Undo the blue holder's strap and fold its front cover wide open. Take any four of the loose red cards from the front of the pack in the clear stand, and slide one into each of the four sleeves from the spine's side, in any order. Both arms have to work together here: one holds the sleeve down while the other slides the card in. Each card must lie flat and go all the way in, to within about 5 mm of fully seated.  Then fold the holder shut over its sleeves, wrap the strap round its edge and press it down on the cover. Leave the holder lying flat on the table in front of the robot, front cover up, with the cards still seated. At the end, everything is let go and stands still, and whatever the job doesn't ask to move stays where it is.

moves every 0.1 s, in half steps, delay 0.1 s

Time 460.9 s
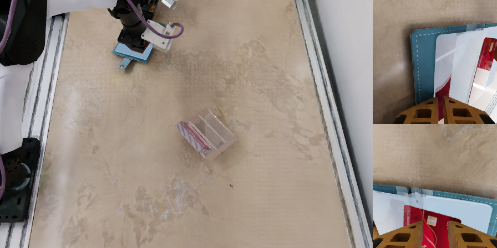C564 R471687400508597522466524409020 L467689422482574435480432429000

R498492478506496500500
R496492478
R492492480502498498500
R488494484500500498500
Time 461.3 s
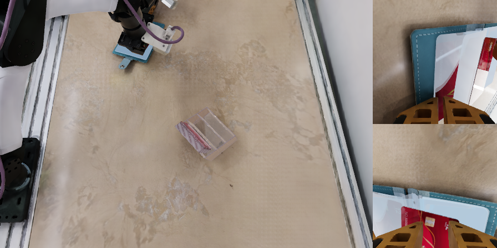C564 R471687400507597525467526409020 L467689422482574435480432429000

R488494484
R488498484494500500500
R490500484492502502500
R490500484492502502500
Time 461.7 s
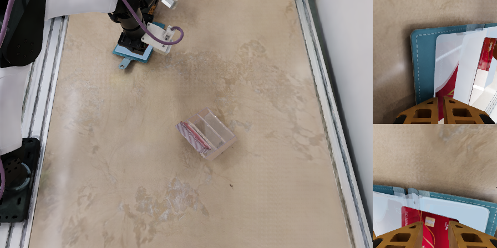C564 R471687400508596526467527410020 L467689422482574435480432429000

R490500484492500502500
R490498486494500500500
R492496488496498500500
R492496488
R492496488
R492496488
R490496488
R492498488
R492498488
R492498488
R492498490
R492498488
R492498490
R492498490
R492498490
R492498490
R492496490
R492498490
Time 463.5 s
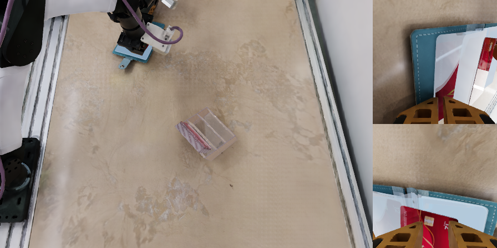C564 R471687400508597525467526409020 L467689422482574435480432429000

R494498490
R494498490
R496496490
R496498490
R496496492
R496496492
R496496492
R496496492
R496496492
R496498494
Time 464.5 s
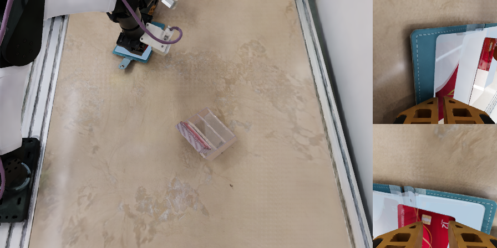C564 R470687399507597524466525409020 L467689422482574435480432429000

R500496496
R502496500
R504496502
R506494504
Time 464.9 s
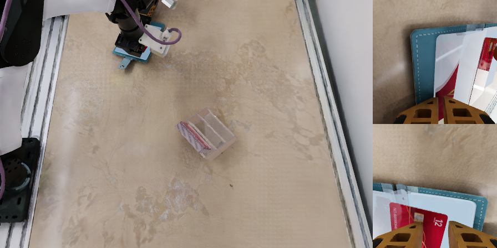C564 R469687398506597523466523409020 L467689422482574435480432429000

R506494504
R500492500502500498505 L500496502
R496488494500500500505 L502488502502500498500
R496488494 L502486506
R498486498 L502482508
R500486502 L504476514
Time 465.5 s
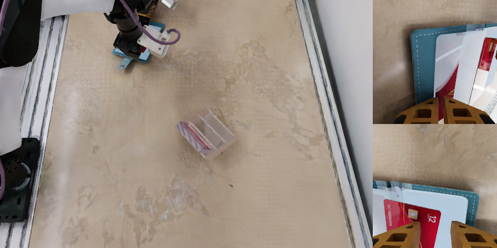C564 R468687396505598521466522408025 L467689422482574435480432429000

R502484504 L504470516
R506484508506502496500 L504462516
R510484512508502494500 L504454512
R510486514508502494500 L504444496
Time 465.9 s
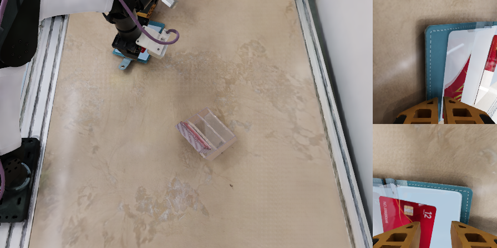C564 R467687395505598520466521408025 L466690425482576438480435427000

R510486514508502494500 L502436484492498500500
R514486516508500494500 L503440472490498498500
R516486518508500494500 L503446462488498496500
R516486518508500494500 L503460462488498498500
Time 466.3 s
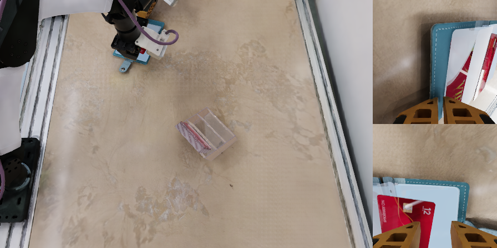C564 R467687395504598520466520408025 L467689425482577439481436426000

R516486518508500494500 L501472464488498498500
R516486518508500494500 L503480472488496498500
R516486518508500494500 L502486476488498498500
R516486518508500494500 L500488478486498498500
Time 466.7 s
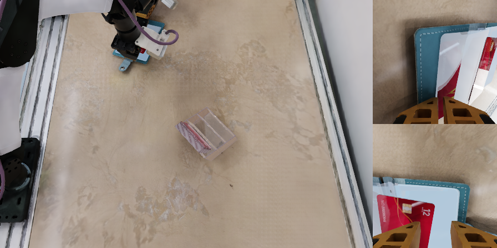C564 R467687395504598520466520408025 L466689422482577439481437425000

R516486518508500494500 L500490478486498498500
R516486518508500494500 L498494480486498500500
R514486516508500494500 L496494480486500500500
R512488514506500494500 L496498480486500500500
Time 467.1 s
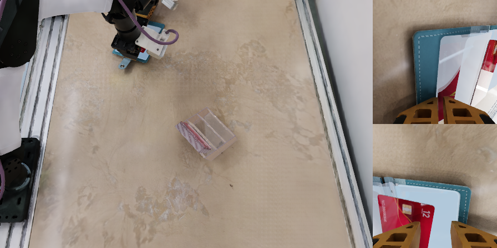C564 R467686396505598521466521408025 L467690422483578439480437425000

R510492510504500496500 L496502480486500502500
R508492506 L496502480488500502500
R506492506 L494502480488500502500
R506494504 L496500482488500502500
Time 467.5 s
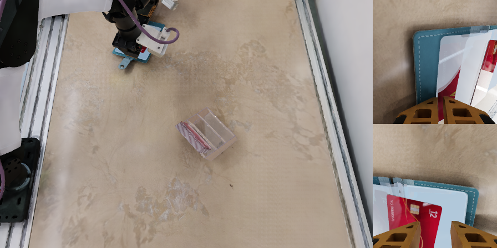C564 R468686396506597522466522409025 L467690422483577439480437425000

R504496504 L496498486490500500500
R504496504 L496498486490500500500
R506496504 L496498484490500502500
R506496504 L496498484490500502500
R504496504 L496498486490500502500
R504496504 L496498486490500500500
R504496504 L496498484490500500500
R504496504 L496498484490500500500
R506496504 L496498486490500502500
R504496504 L496498486490500502500
R504496504 L496498486490500502500
R504496502 L496498484490500500500
R504496502 L498498484490500500500
R504496502 L498498486490500500500
R504496502 L496498486490500502500
R504496502 L496498486490500502500
R502496502 L496498484490500502500
R502498502 L496498484490500500500
L498498484490500500500
L496498486490500500500
L498494494492502502500
L498490502492502502500
L502488508492502502500
L502486512492504502500
L504480516492502502500
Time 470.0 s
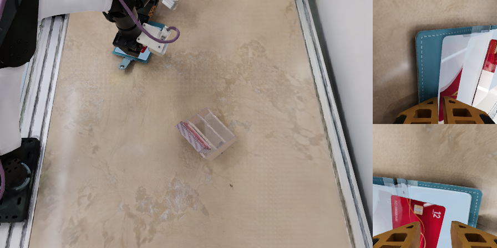C564 R468686397507597522467523409025 L467690423483577439480436426000

L504472520494502502500
L506460516494502502500
L504448508492502500500
L500442498492502502500
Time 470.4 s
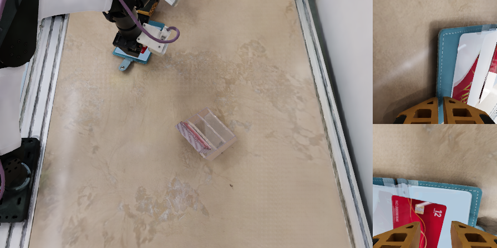C564 R468686397507597523467523409025 L468690426483578439479437425000

L496438494490500502500
L498438480488498500500
L499440470486498498500
L499442460486498496500
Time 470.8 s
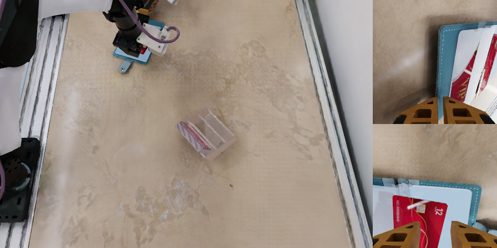C564 R468686397507597523467523409025 L468688427482578440480437425000

L495446454486498498500
L493450456484498498500
L495456460484496498500
L497462464484496498500
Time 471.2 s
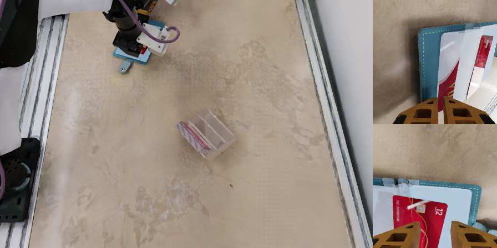C564 R468686397507597523467523409025 L467686424481578441479438425000

L499466466484496498500
L499470468482496498500
L499472472482496498500
L500468474482498498500
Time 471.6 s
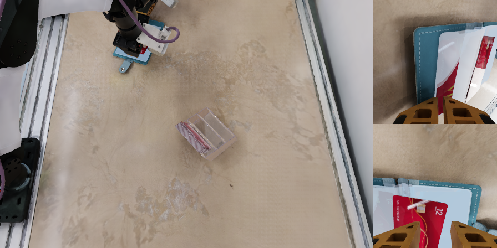C564 R468685397507597523467523409025 L466687422481578441481438424000

L502464474482498498500
L502462476484500496500
L502460480484500496500
L502460480484500496500
L502460478484500496500
L502460478484500496500
L502460478484500496500
L502460478484500496500
L502460478484500496500
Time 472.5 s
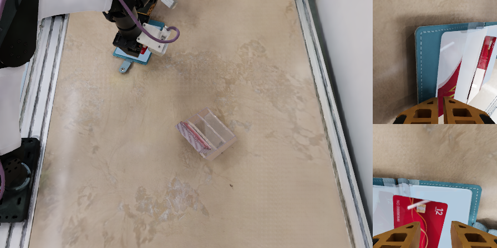C564 R468685397507597523467524409025 L466688422482578441481438424000

L502460480486500496500
L500466484488500498500
L498478488492500500500
L496486492494500502500
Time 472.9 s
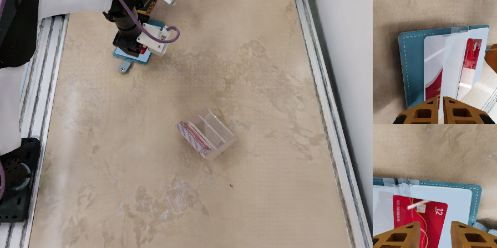C564 R468685397507597523467524409025 L467685421484576438479436426000

L496486492494500502500
L496488492
L496488492
L496488494
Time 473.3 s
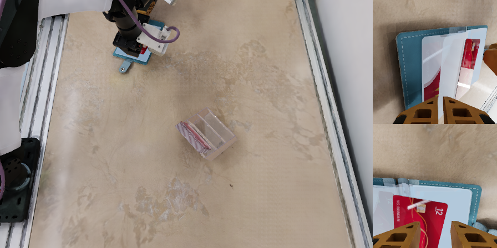C564 R468685397507597523467524409025 L467684421484576437480435427000

L496488494
L496488494
L496488494
L496488494
L498490494
L500492496
L502494498
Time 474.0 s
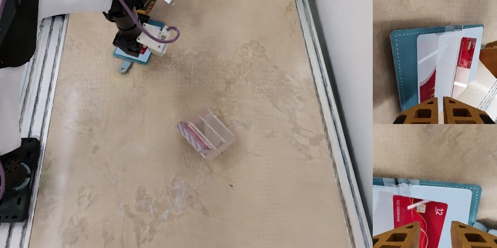C564 R468685397507597523467524409025 L466683420483575436481434428000

L502496498
L502496498
L504496498
L504496498
L502496492
L500496486498500498500
L500504484
L500512488
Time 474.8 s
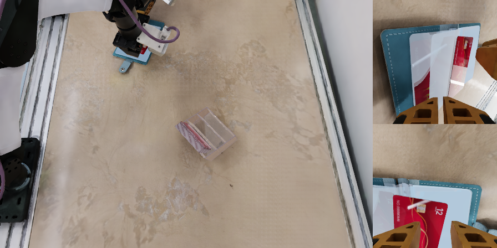C564 R468685397507597523467524409025 L466683419482574435480433428000

L500524494498496502500
L500532498
L502534498
L502538500
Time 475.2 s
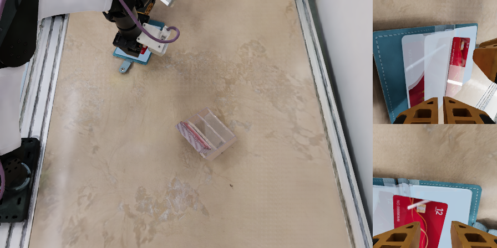C564 R468685397507597523467524409025 L465683418483574435479433429000

L502540502502498502500
L500542502
L500544504
L498546504502500504500
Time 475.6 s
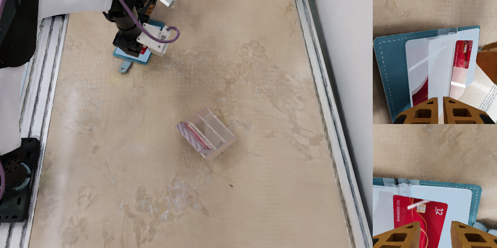C564 R468685397507597523467524409025 L466685417484574435478433429000

L498542504
L496536504
L496530506
L496526508504498502500
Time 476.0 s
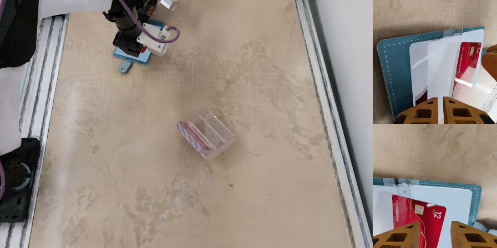C564 R468685397507597523467524409025 L466686417484574435479433429000

L498526506
L498526506
L500526506
L500526506
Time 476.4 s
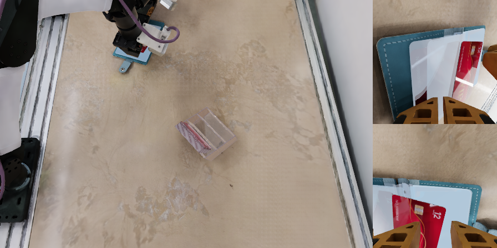C564 R468685397507597523467524409025 L466686417483574435479433429000

L498526506
L498526506
L498526506
L500524506
L500524506
L498522506
L498522506
L498522506
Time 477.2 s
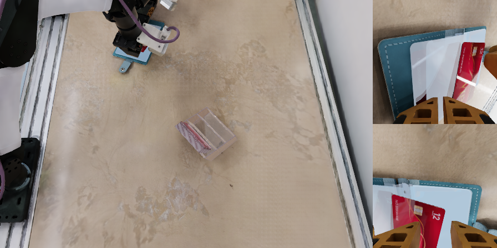C564 R468685397507597523467524409025 L466687417484574435478433429000

L498522506
L498520506
L498520506
L498520506
L498520506
L498520506
L498520506
L498516506
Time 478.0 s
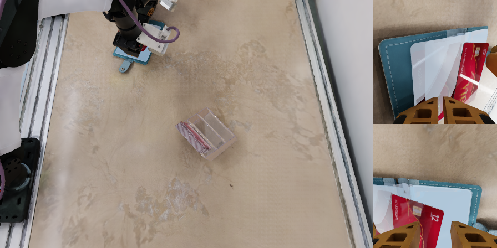C564 R468685397507597523467524409025 L466688417484574435479433429000

L498512506
L500510506
L498510506
L498510506
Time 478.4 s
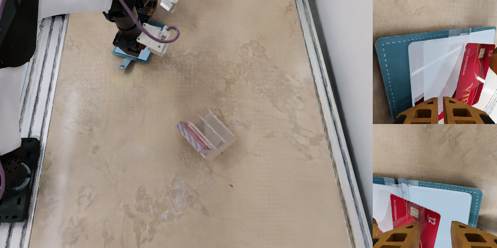C564 R468685397507597523467524409025 L466688417484574435479433429000

L498510504
R502502506 L500512504
R502504512498502502500 L502516504
R506504516 L500518506
R504514516494502502500 L500518506
R496530510490502506500 L500518506
R488546504486502508500 L498518506
